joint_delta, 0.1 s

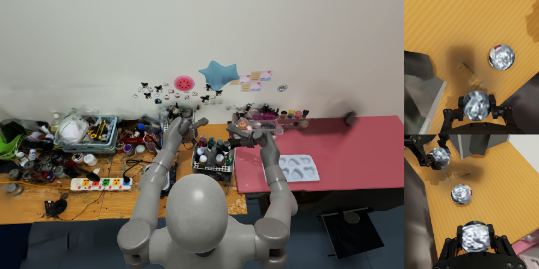R joints 47 27 -33 -54 5 20 66, 589 -133 65, 28 68 -67, 92 -39 -1, 37. L joints -66 0 48 -34 8 64 -61, 593 46 53, 13 -27 -96, -70 -70 10, 39. Camera -87 -15 1191, 56 2 -83, 0 -100 -3

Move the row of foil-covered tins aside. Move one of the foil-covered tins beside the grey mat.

R508519482480529512495494 L492504507496502506491492
